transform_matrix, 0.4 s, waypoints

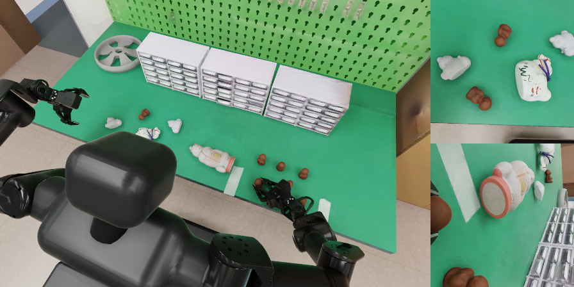R 409 -237 30, 43 81 -40, 88 -47 0, 34. L 349 514 229, 35 -20 -91, -94 -9 -34, 107. Camera -16 -218 1040, 46 20 -87, 39 -92 0
right matrix: 0.187 0.882 0.432 0.409 0.352 -0.470 0.809 -0.237 0.917 0.001 -0.399 0.030; gripper: 0.034
left matrix: 0.016 -0.935 0.354 0.349 -0.976 -0.091 -0.196 0.514 0.216 -0.342 -0.915 0.229; gripper: 0.107

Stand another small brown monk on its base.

right matrix: 0.188 0.883 0.431 0.401 0.351 -0.470 0.810 -0.250 0.917 -0.001 -0.398 0.044; gripper: 0.055
left matrix: 0.308 -0.845 0.438 0.392 -0.883 -0.425 -0.199 0.491 0.354 -0.325 -0.877 0.196; gripper: 0.062
